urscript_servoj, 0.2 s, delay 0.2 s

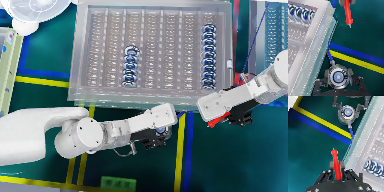R joints 82 53 -104 -106 23 13 62, 306 -102 113, -22 36 -91, 86 52 0, 13. L joints -55 59 104 -124 -55 26 10, 268 40 52, 26 -58 -77, -91 -41 0, 43. Camera 149 14 890, 23 9 -97, 12 -99 -6
servoj([1.4389, 0.9215, -1.8188, -1.8554, 0.3974, 0.2344, 1.0811]) # right
rq_move(207) # right
servoj([-0.9676, 1.0276, 1.8201, -2.1669, -0.9667, 0.4462, 0.1707]) # left
rq_move(101) # left

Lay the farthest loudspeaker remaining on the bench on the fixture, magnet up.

rq_move(255) # right
servoj([-0.9583, 1.1292, 1.8420, -2.1885, -0.9011, 0.3338, 0.1054]) # left
rq_move(42) # left
